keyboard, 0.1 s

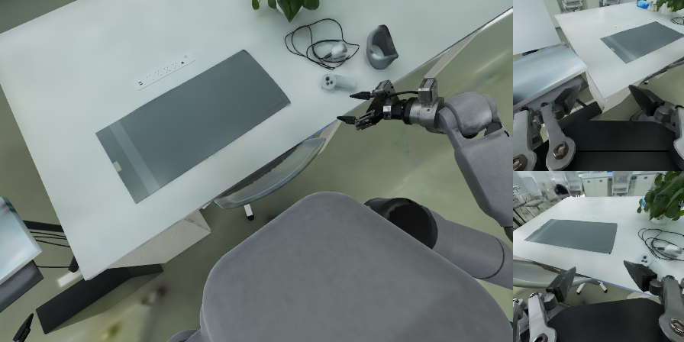R 270 683 429, -69 58 43, 54 1 84, 88. L -578 682 -142, -7 59 81, 100 0 8, 88. Camera 915, 0 95 31, 100 0 0

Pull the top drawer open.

L> a2 f4 s1
